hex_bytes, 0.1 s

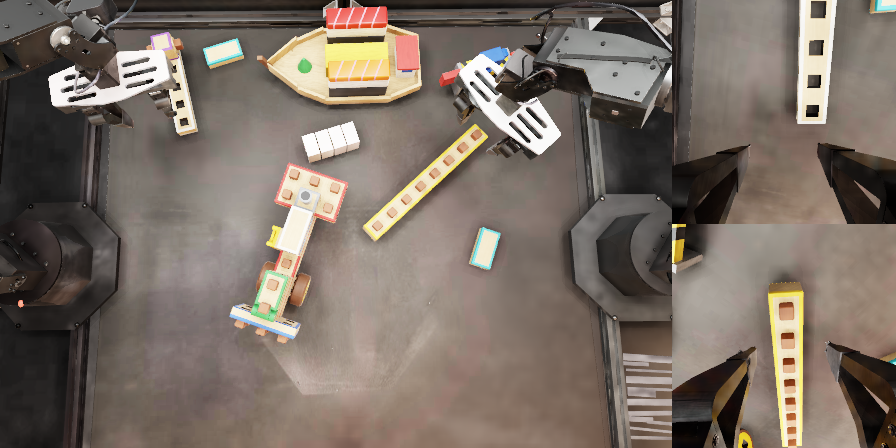R 221 616 222, -1 100 0, 66 1 -75, 53. L -284 602 243, 2 100 1, 97 -2 25, 52. Camera 697, 0 99 13, 100 0 0

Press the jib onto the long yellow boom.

7FD7FF806800800800154800800800800800800186
